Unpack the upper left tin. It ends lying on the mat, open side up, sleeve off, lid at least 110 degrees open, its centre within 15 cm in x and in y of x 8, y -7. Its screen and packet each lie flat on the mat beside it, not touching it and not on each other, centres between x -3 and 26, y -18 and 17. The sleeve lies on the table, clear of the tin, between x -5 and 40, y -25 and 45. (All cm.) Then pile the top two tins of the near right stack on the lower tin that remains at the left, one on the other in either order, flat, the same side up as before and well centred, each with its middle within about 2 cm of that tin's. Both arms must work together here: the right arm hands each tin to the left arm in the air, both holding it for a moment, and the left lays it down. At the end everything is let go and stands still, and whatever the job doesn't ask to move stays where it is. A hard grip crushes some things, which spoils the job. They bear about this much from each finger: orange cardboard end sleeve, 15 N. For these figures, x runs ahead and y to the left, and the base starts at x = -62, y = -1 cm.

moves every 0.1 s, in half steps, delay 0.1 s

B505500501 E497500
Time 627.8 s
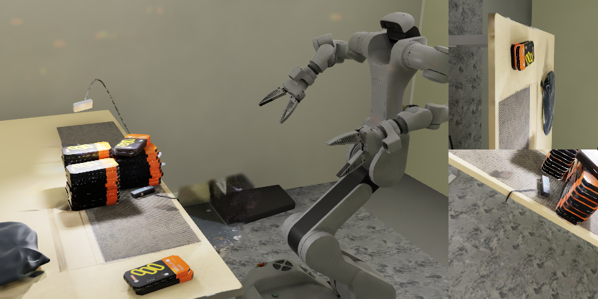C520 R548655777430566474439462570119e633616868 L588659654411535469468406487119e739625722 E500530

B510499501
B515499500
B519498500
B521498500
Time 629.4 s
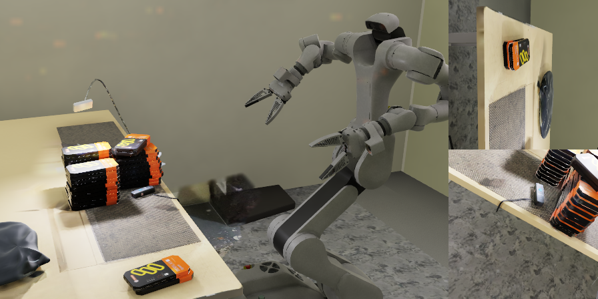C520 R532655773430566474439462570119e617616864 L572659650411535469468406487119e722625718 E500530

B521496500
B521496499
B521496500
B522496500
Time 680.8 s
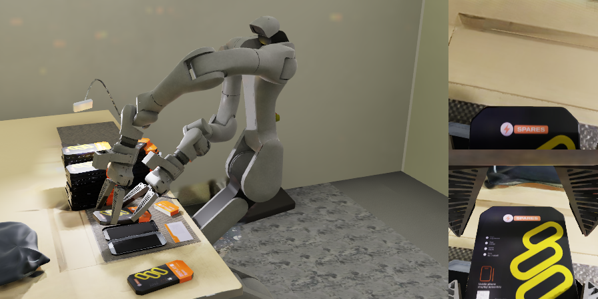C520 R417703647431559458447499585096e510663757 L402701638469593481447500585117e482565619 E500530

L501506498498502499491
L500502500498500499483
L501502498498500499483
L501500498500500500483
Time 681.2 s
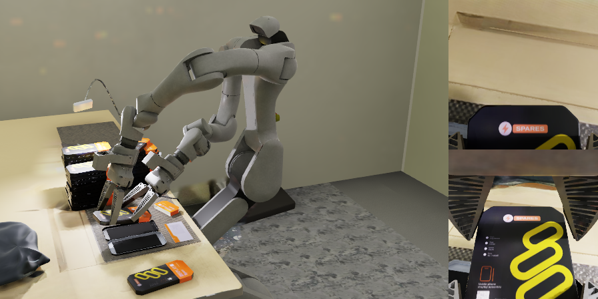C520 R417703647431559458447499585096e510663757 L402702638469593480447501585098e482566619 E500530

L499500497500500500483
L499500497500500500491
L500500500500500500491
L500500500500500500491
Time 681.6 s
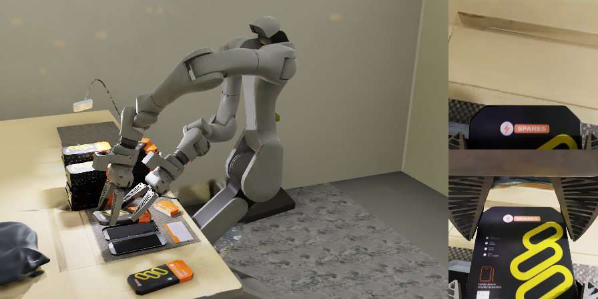C520 R417703647431559458447499585096e510663757 L402702638469593480447501585098e482566619 E500530

hold
R500500500500500500524
R500500500500500500524
R500500500500500500517
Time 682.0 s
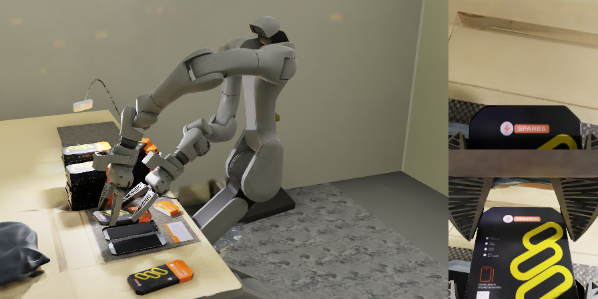C520 R417703647431559458447499585116e511663757 L402702638469593480447501585098e482566619 E500530

Re532496482
R506484506500496500500e541496485
R526476509499492496500
R518450545499486502500
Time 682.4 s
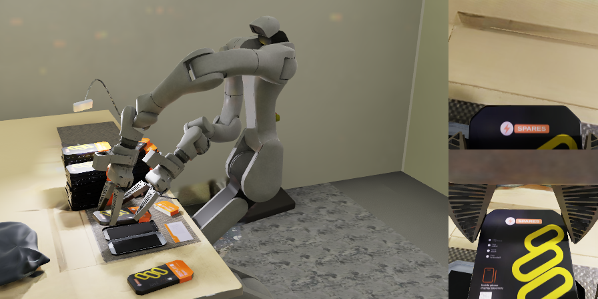C520 R418701648432559456446500584117e513663757 L402702638469593480447501585098e482566619 E500530

R520434571499478504500
R510432603498472506500e488506612 L512500479
R505436618498468506500e473494643 L523500459
R507442625498468506500 L543500426
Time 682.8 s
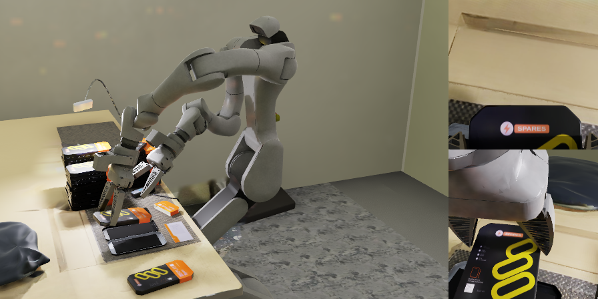C520 R420685665441556442431502572117e511662777 L404702634469593480447501585098e485565616 E500530

R506444627500468506500 L556498401
R506452627502470505500 L564502389503500497490
R507460625502470505500e494392680 L564506391506500494490
R505476625506472502500e515380658 L564510391507500492490
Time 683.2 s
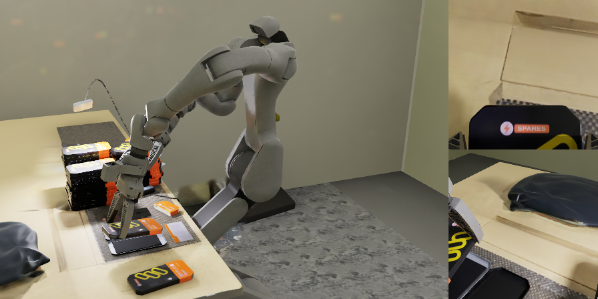C520 R419673687451552430419501558117e506653805 L415704615471594481448502586098e494563606 E500530

R506492627510474497500 L561512386507500492490
R501508632513478494500 L561514386507500492490
R492516637513480494500 L563516386507500492490e556516462
R485520639515482493500 L564518389507502492490e547522468
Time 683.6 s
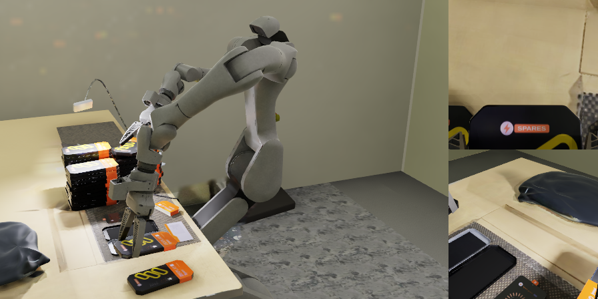C520 R417667712464555425410498543117e509634828 L428707593477596485450501586098e505563598 E500530

R478522641517486493500 L570526391508500490490
R475520644517486493500 L554540419505498491490
R475520644517486493500e488450523 L531550449
R471518644517486493500e478448522 L517542481
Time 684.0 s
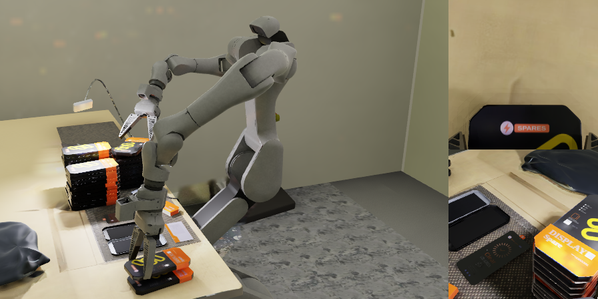C520 R412669742476565428405499531117e508623834 L438713573481598489450500587098e510567594 E500530

R475518644517484493500 L510526497
R479514615514488496500 L499510502500502500519
R482510587511492498500 L498504499500502500519e503510497
R494508549509496499500e489476507 L498502499502500501514e503508497
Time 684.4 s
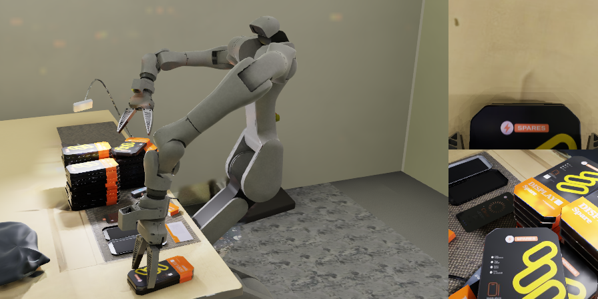C520 R408670762484570431403500523117e504616836 L439716573482598489451501587107e509569594 E500530

R498504523e498482506 L509506499
R507510511 L506504502
R502506511 L503504503
R500504511 L499500504
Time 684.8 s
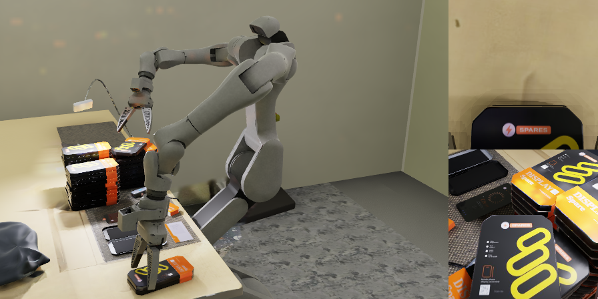C520 R407671765485572432402500522117e503614837 L440717572482598489451501587115e509570594 E500530

R502504511
R503502510
R502502505
hold
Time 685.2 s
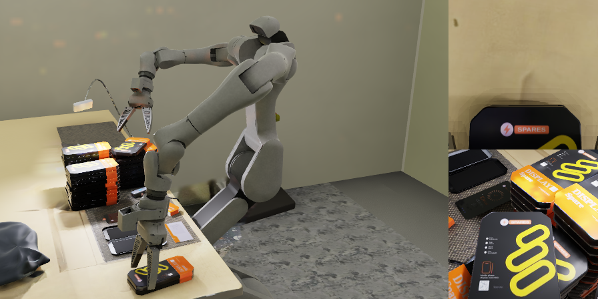C520 R407671766485572433402500522117e503614837 L440717572482598490450500587115e509570594 E500530

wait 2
R500504481500500500495 L500484500
R501508460500500500495 L500466500
R504536459 L510436525
R500560468 L521414550498504499500
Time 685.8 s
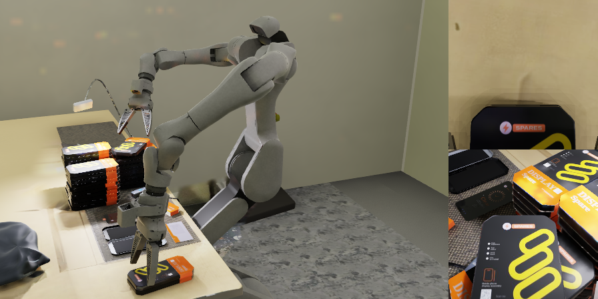C520 R408674762485573433402500522112e503614837 L440712574482598490450500587115e512567593 E500530

R498542482 L524404572500506500500
R494514494 L527402586499506502500
R492502497497500501491 L522422569e568480488
R494500498497500501491 L510442550501502504500e547486493
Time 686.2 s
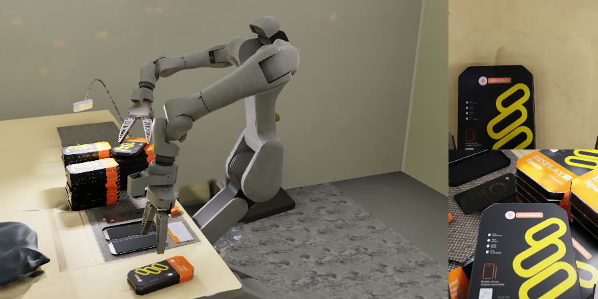C520 R408682760485573433402500521107e503614836 L447694590483598490454501589115e525559591 E500530

R495496496499500502483 L505470523
R497496497500500500483 L499486504
R497498497500502500483 L499496497
R496498499500502500491 L501500498
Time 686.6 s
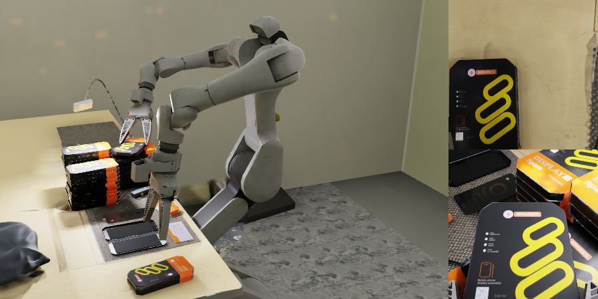C520 R408681759485573433402500521099e502614836 L447690593481598491454499589115e530558590 E500530

R498498499500500500491
R498498499500500500491
hold
hold
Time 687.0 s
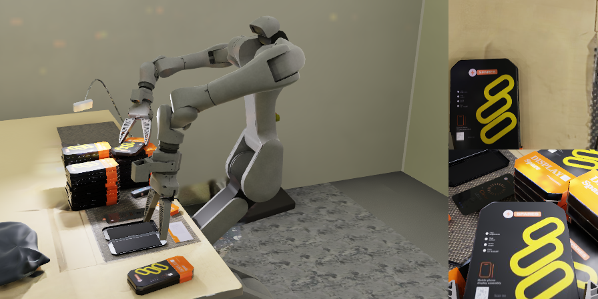C520 R408681759485573433402500521099e502614836 L447690593481598491454500589115e529558590 E500530

hold
R500492500
R500484500
R511456498 Le487484508
R522434497498502499490 Le486480510
R529456459496508501490 L487490500
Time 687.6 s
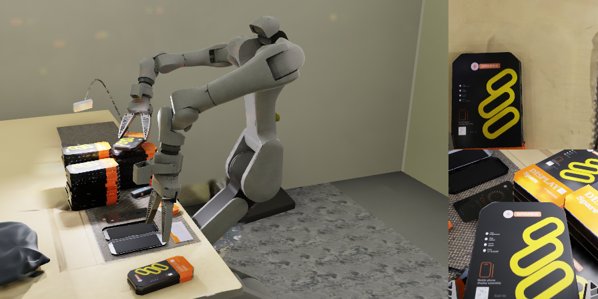C520 R408674759484572433402499522099e503614837 L448691593482598491454500589115e529557590 E500530

R532482420491514501490
R531496392490518503490 L503504499
R528504378490520505490
R525502373488520504490e509520493 Le488484509
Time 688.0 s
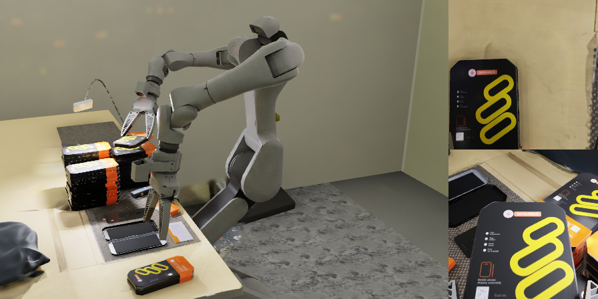C520 R413670742475568431406499533099e508618836 L447690593481598491454500589115e528555591 E500530

R523498374487520506490e496518492 Le488484509
R522506376492520506490 L492492497
R518508375492520506490
R507510377493520508490
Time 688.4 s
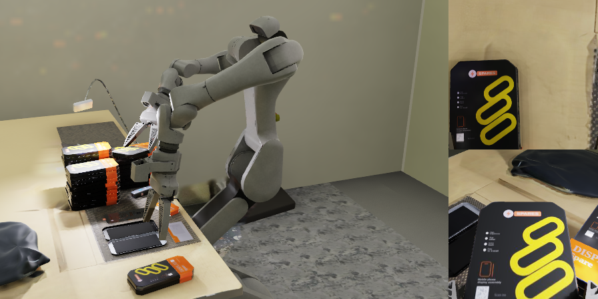C520 R418673716463562431412501548099e506622834 L447690593481598490454500589115e527554592 E500530

R497506376492520510490
R485506378494522511490 L488502517
R472508376496524511490e434640379 L470502532497500501500
R467516359497528509490e467688323 L445504561496498505500
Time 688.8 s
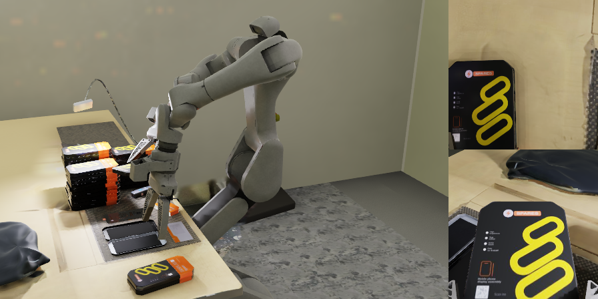C520 R422683697454561436420502560099e494629826 L445690595481598490453500588115e524553593 E500530

R473520334495528509490e491684285 L428508585495498507500
R475520330493526508490e512642279 L422512596494498506500
R481528349494526504490e535592298 L424514596494498506500
R487544368496526499490 L423516598494498506500
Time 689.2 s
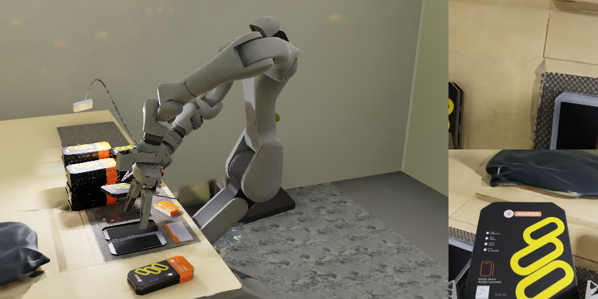C520 R418692671440559446433498574099e494657793 L429689611475596487451499587115e510552599 E500530

R492550377499526497490 L426516597494498506500
R489536403498522499490e551512367 L423514594494498506500
R492522425496516499490e553502398 L423514594494498506500
R507518462497508497490 L441514572494498504500
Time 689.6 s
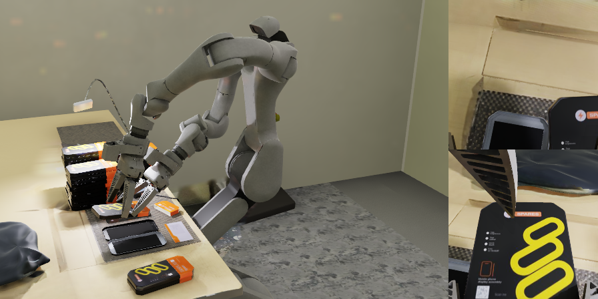C520 R415702649432559458446498584099e503663763 L409690632469593482448499586115e493555611 E500530

R510506484 L461512550497500503500
R503502497e524500492 L483508524
Re522500491 L497504508
R506506500
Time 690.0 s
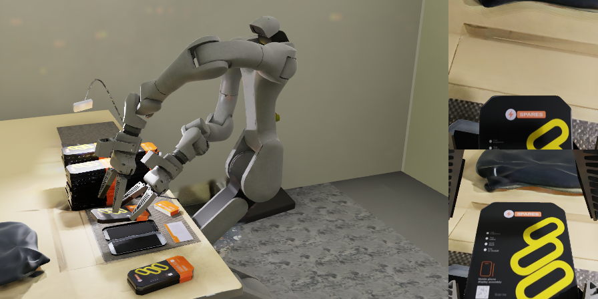C520 R416702647431559458447499585099e507663758 L404691639467593481448499586115e486557618 E500530

R504504501
R501502503
hold
hold
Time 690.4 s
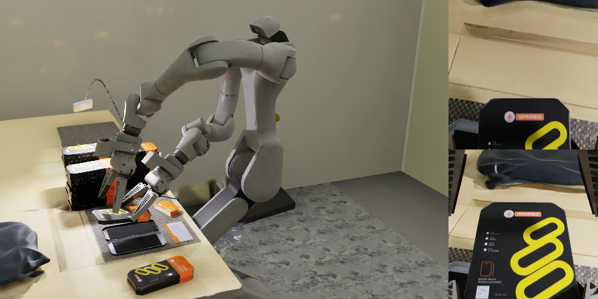C520 R416703647432559458447500585099e507663758 L404691639468593481448499586115e486557618 E500530

hold
hold
hold
hold
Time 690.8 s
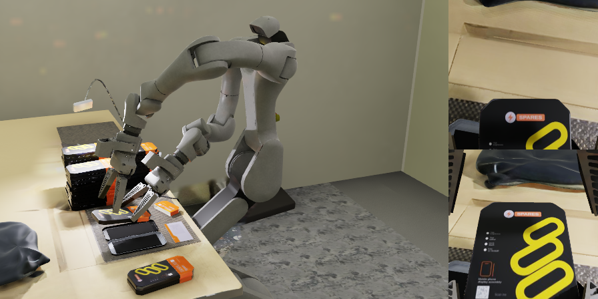C520 R416703647432559458447499585099e508663758 L404691639468593481448499586115e485558618 E500530

L497514497
L491526495498500499500
L486542493
L481552493499500497500
L491540495
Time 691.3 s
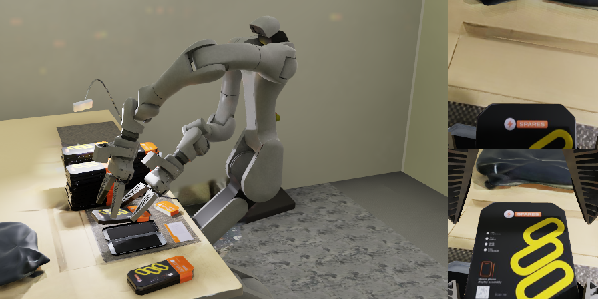C520 R416703647432559458447499585099e508663758 L401698637468593479447501585115e483561620 E500530

L499524502
L499510502500502500491
L499504502500502500491
L499502502500502500483
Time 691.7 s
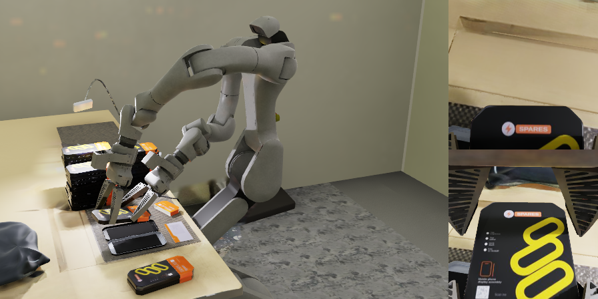C520 R416703647432559458447499585099e508663758 L401701637469593479447501585105e481564621 E500530

L499502502500502500483
L500502500500502500483
L500502500500502500483
L500502500500502500491
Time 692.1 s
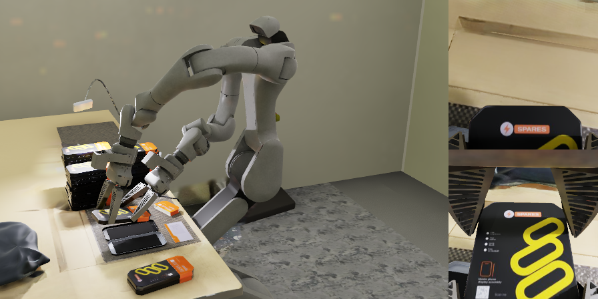C520 R416703647432559458447500585098e508663758 L401701637469593480448501585098e481564621 E500530

L500500500500500500491
L500500500500500500491
hold
R500500500500500500521
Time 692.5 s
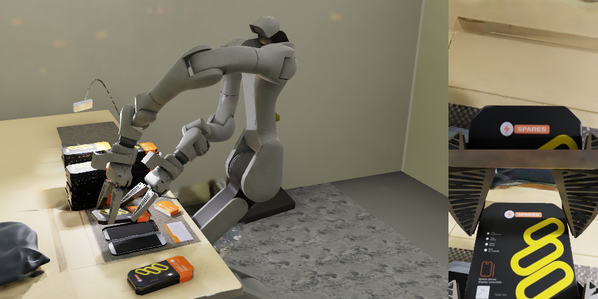C520 R416703647432559458447500585098e508663758 L401701637469593480448501585098e481564621 E500530

R500500500500500500521
R500500500500500500516
Re536498483
R508484507500496500500e545498486
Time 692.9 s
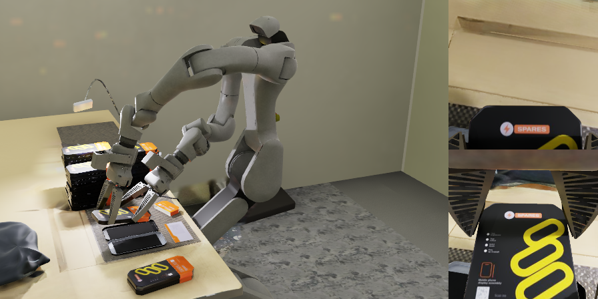C520 R415702647431559458447499585117e509663758 L401701637469593480448501585098e481564621 E500530

R533478507499492496500
R523454548500488500500
R523442578500484500500
R520444611502482501500e520504583 L511500481
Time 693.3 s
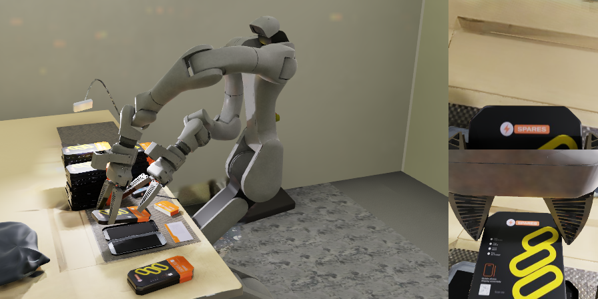C520 R420693655435559452441501581118e514664763 L401701637469593480448501585098e482563620 E500530

R520452626502480501500e516500601 L522500461
R520470607504484501500 L543498426
R516482580504490501500 L557496403
R509496541 L564498391503500497490e574492422
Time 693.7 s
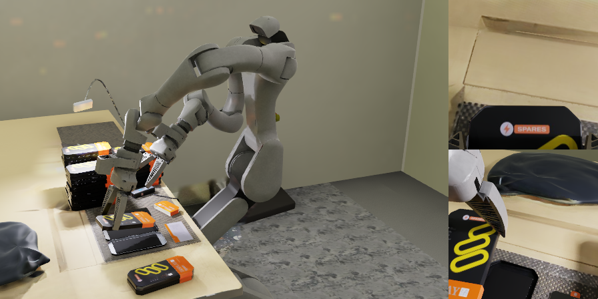C520 R423684675440558445433500574118e514664778 L410702623469593479448502586098e489562612 E500530

R503504516e486496527 L561498392506500496490e576496429
R500506506e481496519 L569508388507498492490
R487498508 L566506392508500490490
R490498503 L561504388506500489490
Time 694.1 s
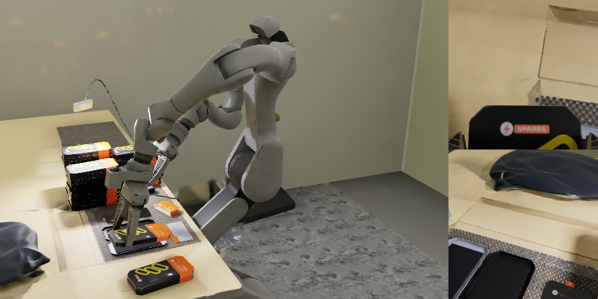C520 R424685677441559445432500573118e513663783 L422704604474595483449502586098e500561601 E500530

R492498504 L563504386506500489490
R494502504e486498510 L562508388505500491490e550518467
R497502503e483498513 L562510390505500491490e542524470
R496498501 L553536421505498491490
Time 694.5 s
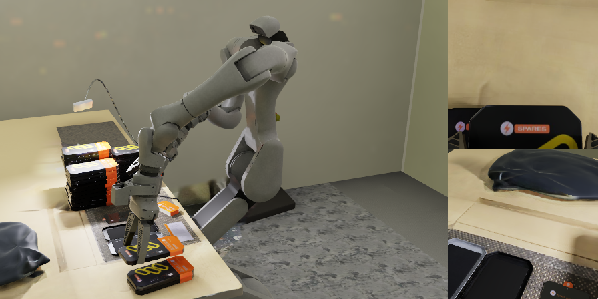C520 R424685677441559445432500573118e512663784 L434705582480597486451502587098e509562596 E500530

L532550450504498495490
L514538479
L506522494
L499510502500502500519
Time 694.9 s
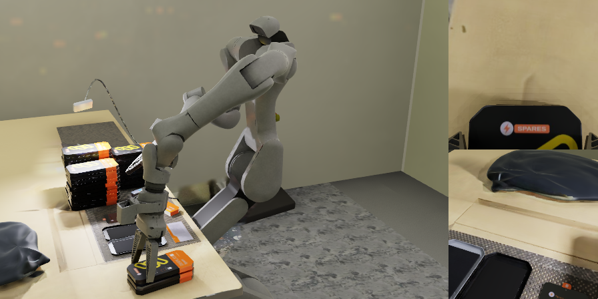C520 R423684677441559445432500573118e511663785 L440713572483598488450502586098e510567594 E500530

L497504501500500500519
L497500501500500500514
Re491498507
Re491498507
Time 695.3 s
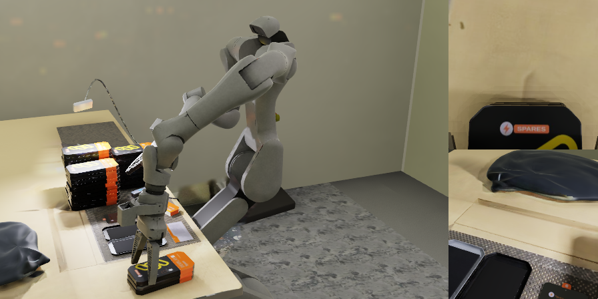C520 R424684677441559445432500573118e511662785 L440713572484598488450502587115e509568594 E500530

hold
hold
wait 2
L500478500
L500456500
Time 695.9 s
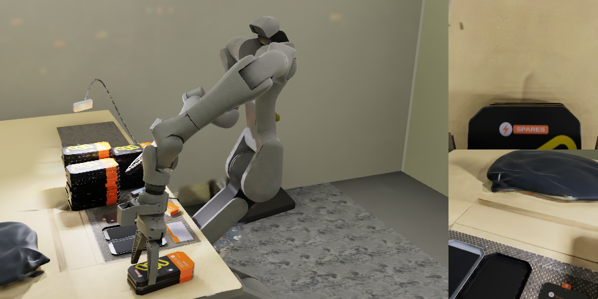C520 R423684677441559445432500573118e510662786 L440712572483598488450502587115e511567594 E500530

L528422518502504501500
L554398534503506503500
L549404534502506505500e617472473
L536422530502504505500
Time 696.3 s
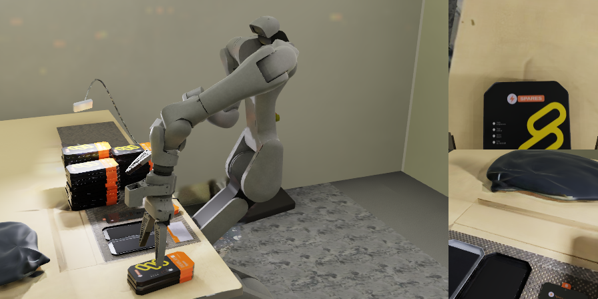C520 R423684677441559445432500574118e510662786 L447698576483598489453502588115e522560591 E500530

L519460517
L506484508
L503498503
L505502504
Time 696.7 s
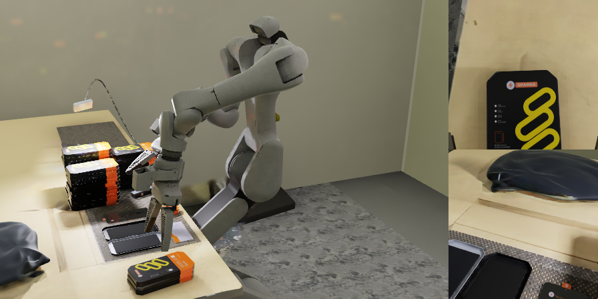C520 R423684677441559445432500574118e510662786 L450690579481598490454500589115e533559589 E500530

L505502504
L505502504
L503500503
hold
hold
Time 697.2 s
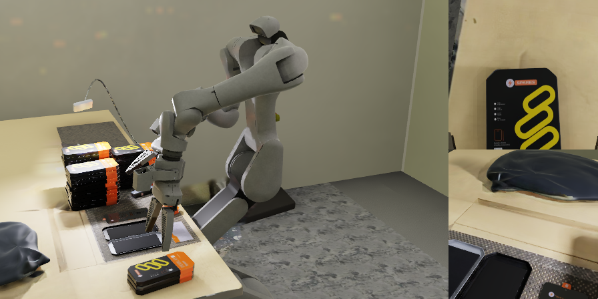C520 R423684677441559445432500574118e510662786 L450690579481598490454500589115e533559589 E500530

hold
hold
hold
hold
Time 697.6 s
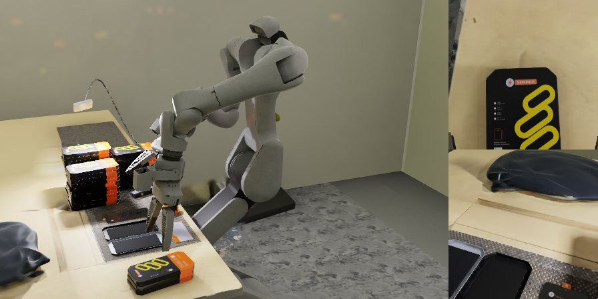C520 R423684677441559445432500574118e510662786 L450690579481598490454500589115e533559589 E500530

hold
hold
hold
hold
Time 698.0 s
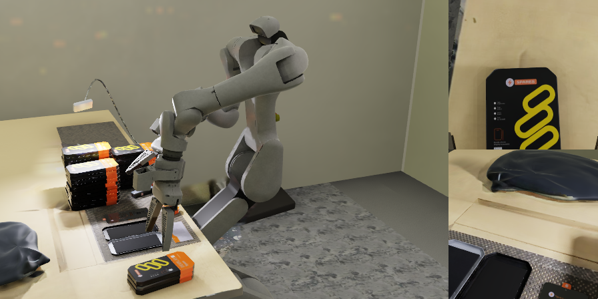C520 R423684677441559445432500574118e510662786 L450690579481598490454500589115e533559589 E500530

hold
hold
hold
hold
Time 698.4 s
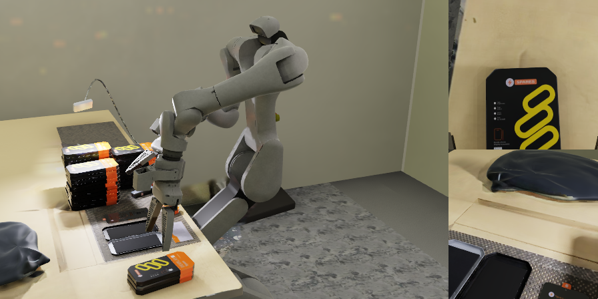C520 R423684677441559445432500574118e510662786 L450690579481598490454500589115e533559589 E500530

done
